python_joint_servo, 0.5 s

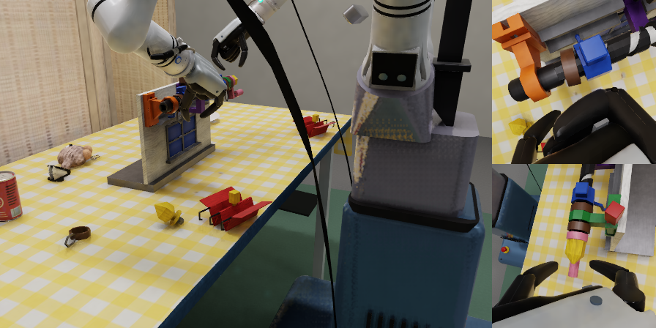R joints 70 -41 7 -100 177 -5 159, 442 -188 228, -30 50 -81, 95 17 -25, 38, tips -7 70 134, -6 130 141, -14 89 85, -32 88 81, -51 93 79. L joints -71 -71 18 -56 -45 -81 -178, 378 131 170, 27 -7 -96, -36 -93 -4, 29, tips 14 70 134, 15 122 140, 20 86 84, 37 87 77, 55 94 72. Camera -49 878 391, 36 -86 -35, -92 -39 0
right.servo_j([1.217, -0.721, 0.127, -1.748, 3.096, -0.084, 2.777])
right.gripper.move(0.038)
right.move_thumb(-0.007, 0.070, 0.134)
right.move_index(-0.006, 0.130, 0.141)
right.move_middle(-0.014, 0.089, 0.085)
right.move_ring(-0.032, 0.088, 0.081)
right.move_little(-0.051, 0.093, 0.079)
left.servo_j([-1.247, -1.241, 0.307, -0.981, -0.791, -1.409, -3.103])
left.gripper.move(0.029)
left.move_thumb(0.014, 0.070, 0.134)
left.move_index(0.015, 0.122, 0.140)
left.move_middle(0.020, 0.086, 0.084)
left.move_ring(0.037, 0.087, 0.077)
left.move_little(0.055, 0.094, 0.072)

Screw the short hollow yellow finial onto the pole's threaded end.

right.gripper.move(0.043)
right.move_thumb(-0.007, 0.071, 0.134)
right.move_index(-0.006, 0.129, 0.141)
left.servo_j([-1.424, -1.184, 0.337, -1.139, -0.658, -1.211, -2.894])
left.gripper.move(0.036)
left.move_thumb(0.014, 0.069, 0.134)
left.move_little(0.056, 0.094, 0.073)
